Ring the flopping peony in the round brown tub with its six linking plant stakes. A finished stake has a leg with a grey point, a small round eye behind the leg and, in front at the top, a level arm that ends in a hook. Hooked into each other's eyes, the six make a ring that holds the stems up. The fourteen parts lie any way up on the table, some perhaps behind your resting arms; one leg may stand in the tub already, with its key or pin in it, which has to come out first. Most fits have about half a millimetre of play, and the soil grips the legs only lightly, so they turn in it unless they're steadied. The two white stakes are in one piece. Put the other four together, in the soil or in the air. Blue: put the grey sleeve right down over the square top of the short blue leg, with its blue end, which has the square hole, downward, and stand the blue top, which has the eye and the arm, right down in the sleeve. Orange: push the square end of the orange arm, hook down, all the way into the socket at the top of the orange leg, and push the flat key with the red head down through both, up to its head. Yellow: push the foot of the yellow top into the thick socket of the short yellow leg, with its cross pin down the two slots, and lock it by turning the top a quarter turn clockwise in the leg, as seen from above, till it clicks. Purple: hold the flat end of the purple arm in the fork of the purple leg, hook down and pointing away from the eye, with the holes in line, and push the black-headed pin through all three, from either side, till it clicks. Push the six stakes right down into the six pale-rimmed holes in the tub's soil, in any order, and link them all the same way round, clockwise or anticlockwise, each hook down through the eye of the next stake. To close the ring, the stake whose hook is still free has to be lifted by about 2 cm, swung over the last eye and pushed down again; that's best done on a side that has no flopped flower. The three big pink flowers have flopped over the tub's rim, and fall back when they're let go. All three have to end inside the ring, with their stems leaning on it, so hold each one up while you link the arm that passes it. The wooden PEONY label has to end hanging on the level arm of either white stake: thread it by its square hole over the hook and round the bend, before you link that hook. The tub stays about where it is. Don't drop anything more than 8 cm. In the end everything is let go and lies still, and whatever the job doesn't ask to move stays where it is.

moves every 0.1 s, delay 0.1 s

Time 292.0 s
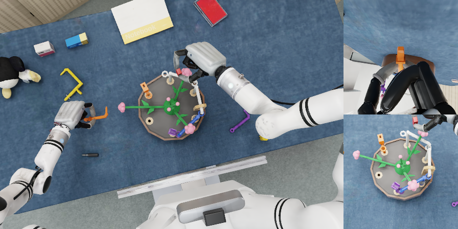C585 R507684297421551466457493590015e591606268 L430734268575565493491520598009e411625210

R530517504502501500491 L508492516492489489497
R520513504 L505494512495494493497
R517513503 L504495511495495495497
R519514503501500500491 L508493515493490491497
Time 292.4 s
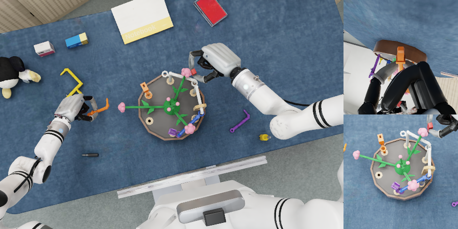C585 R516689299421552468458491590015e599610267 L433731273584554498482531593009e413622213

R528522503501501499491 L509491517493490490497
R529523502 L508493515493491491497
R525520503501500500491 L505496511495494494497
R513511502 L507495512495493493497
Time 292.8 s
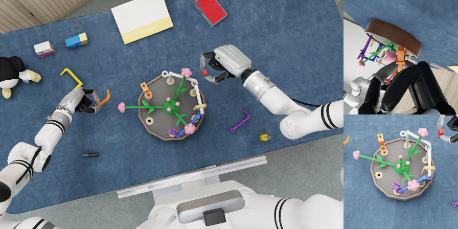C585 R527696300420552469458490590015e606615266 L436727279591542507474543586009e416620218

R502503499 L510494515492490490497
L511493516492490489497
L511494515492492490497
L512495514492491490497
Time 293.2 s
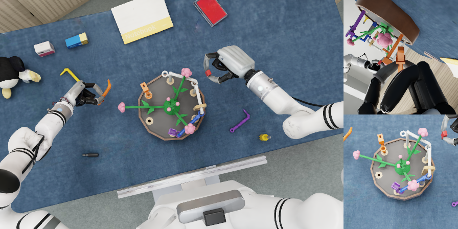C585 R529698300421553469458489590015e607617265 L440724286594527519468557576009e421618223

L514495515492492490497
L514495514492491489497
L514495514492492490497
L514495514492491489497
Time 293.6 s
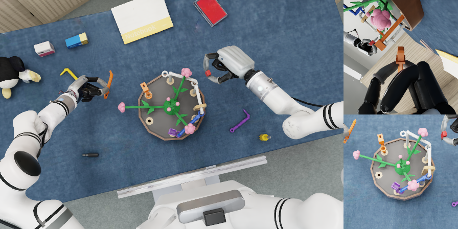C585 R528698300421553469458490590015e607617265 L445721293593513533468571563009e429618231

L515495514493491489497
L515495513492491489497
L514494514492491489497
L515495512492491489497
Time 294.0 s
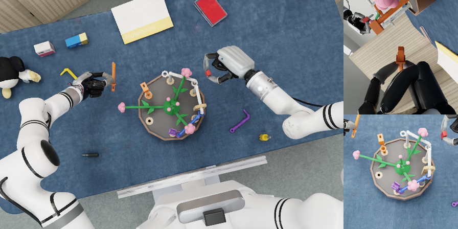C585 R528698300421553469458489590015e607617265 L450718301588501548472583549009e436620237

L516497510491490489497
L516498509491490489497
L516497508491490490497
L516499505490490491497
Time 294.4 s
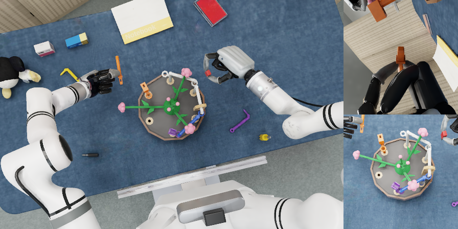C585 R528698300421552469458489590015e607617265 L456716306577494563480592533009e441623240

L517499504490490491497
L517500502489490491497
L517500502489490491497
L516500501490491492497
